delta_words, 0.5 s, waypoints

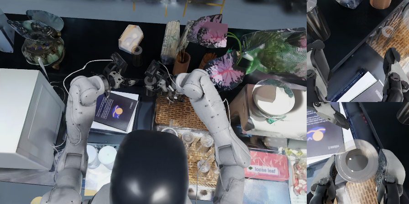R 7 957 550, -72 58 37, 45 0 89, 55. L -81 967 595, 72 41 56, 63 -4 -78, 77. Camera 1276, 2 90 43, 100 -2 0

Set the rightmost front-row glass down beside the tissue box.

R right 0 tipaway 0 close 41 L right 42 down 23 near 50 tipaway 6 cw 8 tipright 5 open 1
